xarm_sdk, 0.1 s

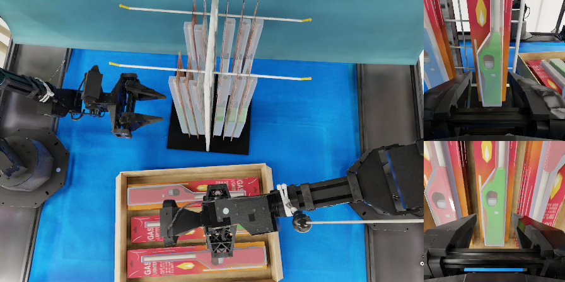R -112 -39 94, -2 -3 -100, 99 12 -3, 49. L 143 121 156, -1 -100 1, -100 1 1, 50. Camera -141 -16 916, 27 1 -96, 6 -100 1
right.set_servo_cartesian([-112.4, -39.2, 94.5, -178.4, 1.7, 97.2])
right.set_gripper_position(598)
left.set_servo_cartesian([143.4, 121.5, 155.8, 61.2, -89.3, 28.1])
left.set_gripper_position(600)

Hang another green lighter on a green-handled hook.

right.set_servo_cartesian([-112.3, -33.4, 89.5, -179.1, 1.1, 96.4])
right.set_gripper_position(608)
left.set_servo_cartesian([143.3, 121.4, 155.7, 66.4, -89.3, 22.8])
left.set_gripper_position(603)
